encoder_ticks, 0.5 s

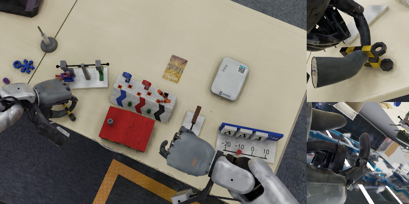R joints -56 -18 76 -92 75 -11 -25, 325 33 241, 59 35 -73, -48 88 4, 24, tips -46 149 34, -12 174 84, -19 121 31, -40 123 35, -59 115 34. L joints -2 47 -24 -81 -39 -12 -23, 303 366 32, -8 -16 -98, -90 44 0, 6, tips 45 -121 79, 40 -138 115, 16 -111 61, -1 -116 67, -23 -112 66. Camera 140 -5 1228, 25 13 -96, 47 -88 0
1410,1838,2910,1001,2897,1919,1764,24,-46,149,34,-12,174,84,-19,121,31,-40,123,35,-59,115,34,2026,2586,1773,1128,1608,1914,1790,6,45,-121,79,40,-138,115,16,-111,61,-1,-116,67,-23,-112,66

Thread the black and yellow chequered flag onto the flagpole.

1410,1838,2910,1001,2897,1919,1764,26,-46,149,34,-12,174,84,-19,121,31,-40,123,35,-59,115,34,2054,2632,1805,1039,1651,1870,1827,0,45,-121,79,40,-138,115,16,-111,61,-1,-116,67,-23,-112,66
